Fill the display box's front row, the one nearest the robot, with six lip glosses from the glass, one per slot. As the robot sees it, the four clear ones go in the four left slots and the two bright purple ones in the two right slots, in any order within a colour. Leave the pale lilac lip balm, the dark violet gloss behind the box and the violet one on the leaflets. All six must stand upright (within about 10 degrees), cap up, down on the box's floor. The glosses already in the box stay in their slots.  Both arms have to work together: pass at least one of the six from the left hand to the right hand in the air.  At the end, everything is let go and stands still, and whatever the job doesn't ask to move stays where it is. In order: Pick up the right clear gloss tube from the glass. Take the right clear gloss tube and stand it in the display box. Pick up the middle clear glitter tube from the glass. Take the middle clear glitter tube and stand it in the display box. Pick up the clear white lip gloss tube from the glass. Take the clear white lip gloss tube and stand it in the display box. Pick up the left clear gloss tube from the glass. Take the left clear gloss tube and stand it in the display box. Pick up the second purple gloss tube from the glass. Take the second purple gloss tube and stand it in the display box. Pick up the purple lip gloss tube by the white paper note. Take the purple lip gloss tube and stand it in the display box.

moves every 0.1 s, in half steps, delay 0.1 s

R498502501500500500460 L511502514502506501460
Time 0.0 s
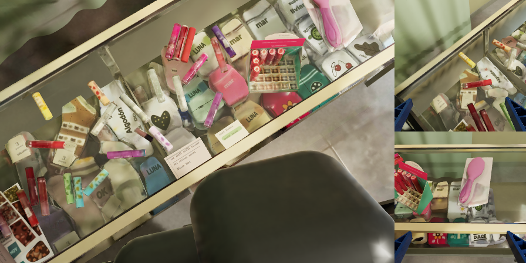C579 R606681308455559567584501555102e627645197 L402684264513560579598503482102e426677166

R496502501499498502460 L521504527502512501460
R491506502499496504460 L544510548503526505460e469474506
R489506503499496504476 L560516564504538507464e454462514
R484508506499496504488 L583528566499552510477
R482510505499494504500 L594528571500560513491
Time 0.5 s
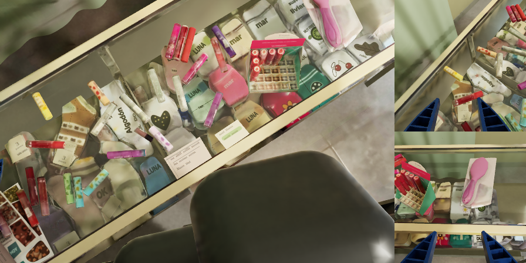C579 R605682309452558566582503557047e628646198 L412687274528559576591508460038e420673170

R477510506500492506500 L599526569499562516500
R475512507500492508500 L599528560498564520500e424444582
R472516509498490508500 L595530553498564522500e425430591
R471516508498490508500 L593534544495562524500
R466516509497488510500 L591530544496562526500
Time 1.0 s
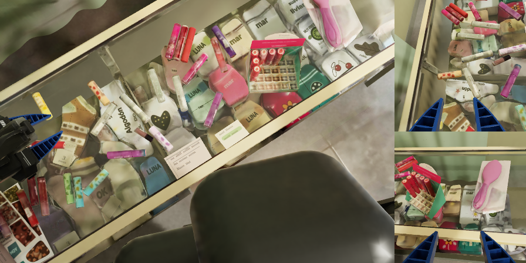C579 R599685310445556562578508562045e630648202 L437695290554568550552520417033e402663192

R464518510497488512500 L590530541496562526500
R463520512497488512500 L586530540496562528500
R461520511499486510500 L585528538497562532500
R461520511499486510500 L588524541501562534500e536504661
R459522511497486512500 L587526538503562532500e553496653
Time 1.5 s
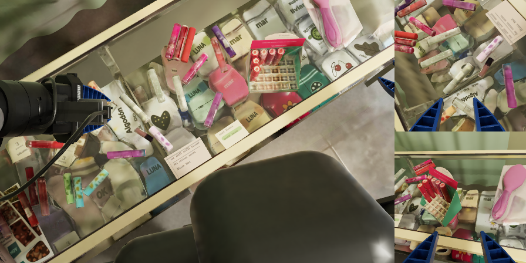C579 R590690313433552554569516570045e633652210 L460704300552584516493522403033e399656229

R462520510497488512500 L578528533504560535500
R462518510497488512500 L576528531504558537500
R466518509497488510500 L573528528508558536500
R468516509500488508500 L567530526510558536500
R472514509500490508500 L558532521515556536500
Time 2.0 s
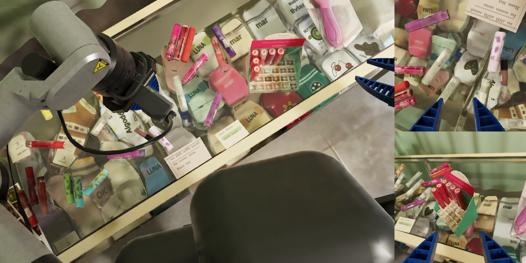C579 R580695315423546545559523577045e635656219 L479712308526597498438515423033e417654262

R473514507498492508500 L553530520521554535500
R477512506498492506500 L545532515522552532500
R480510505498492506500 L540534512523552528500
R484508506498494506500 L529536508519540520500e539476522
R486506504499496504500 L524536505514528515500e532470518
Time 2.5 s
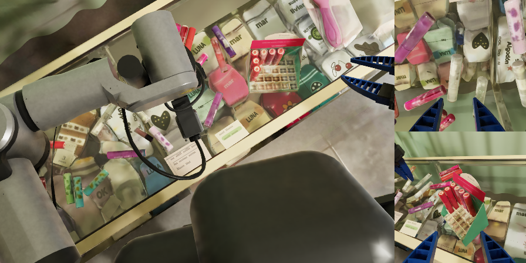C579 R575698317418542539552528581045e636660225 L492721312500599511407504463033e434650275

R489504503 L509528505509516511500
R491502502499498502500 L506522500503506505500
R496502501 L502512501
L500506500e501486502
Le499484502
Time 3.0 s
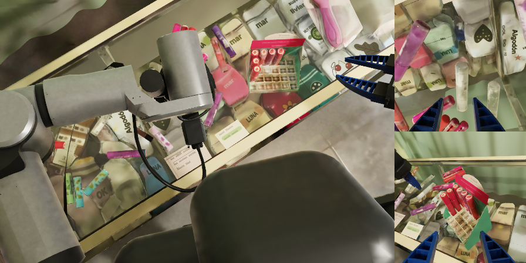C579 R573699317417541537550529581045e636661227 L494727313495598517404500472033e438647277

hold
hold
hold
L500504500
L498508501
L495512503501502498500
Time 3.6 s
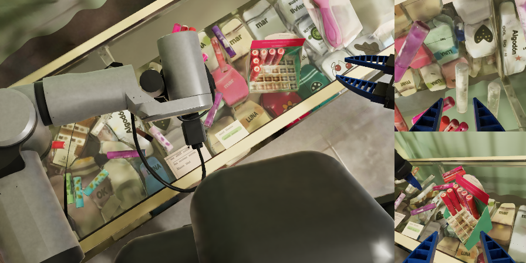C579 R573699317417541537550529581045e636661227 L494727313495598517404500472033e438645277

L494516505e502476501
L495518503e505470504
L492514506
L495516503499502502500
L498516501
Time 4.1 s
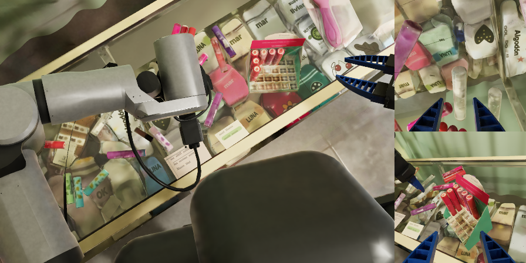C579 R573699317417541537550529581045e636661227 L493731314496598517404500473033e438642278

L500518500
L500518500e506492502
L500518500e506490502
L498514501
L500514500
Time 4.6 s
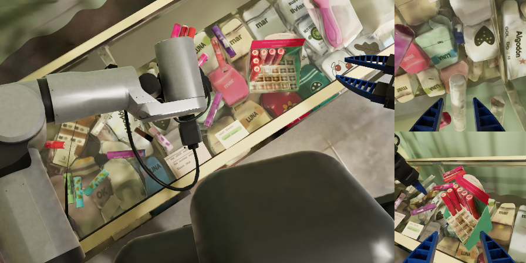C579 R573699317417541537550529581045e636661227 L492735314496598517403500474033e439642278

L500512500
L501508498
L501504498
hold
hold
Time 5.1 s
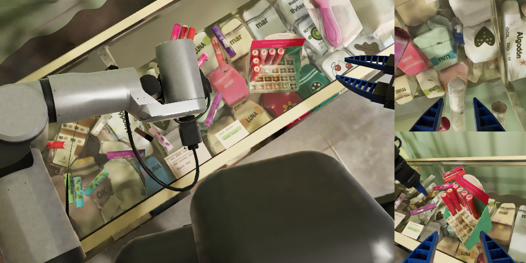C579 R573699317417541537550529581045e636661227 L492737314495598517403500474033e440643278

L502502501501500498468
L502502501501500498468
R488496499500494500500 L500500500500500500483
R478492496499490502500 L501500498500500500486
R457486489497484503500 L501488496500500500486
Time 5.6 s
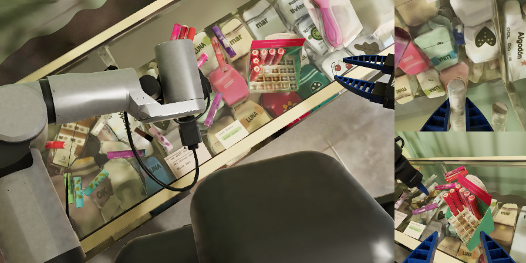C579 R571699317415541534548529583045e636661229 L492737314496598517404501474015e439643278

R442482485495476503500 L501478496500502500486
R425476480495470503500 L502458492504510495490
R418474480495468503500 L503446484505518491490
R413474476495464503500 L504436474510532480490
R413476478495464503500 L505430468514544473490
